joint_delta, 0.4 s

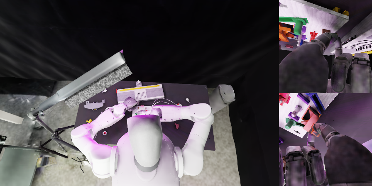R joints 97 -29 -33 106 -135 1 10, 318 22 64, 25 2 -97, -3 -100 -3, 10, tips -40 -86 194, -40 -103 194, -26 -79 97, -5 -80 91, 14 -85 82. L joints 50 -46 14 92 -126 -6 -4, 441 63 37, 13 -35 -93, 89 -37 27, 0, tips -35 98 185, -37 105 187, -22 83 95, -3 85 90, 15 90 78. Camera 7 29 1301, 40 1 -91, 1 -100 -1

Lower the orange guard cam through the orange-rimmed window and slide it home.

R500500500500500500500490i500500500 L497507497486497491504500i500500500m500500500
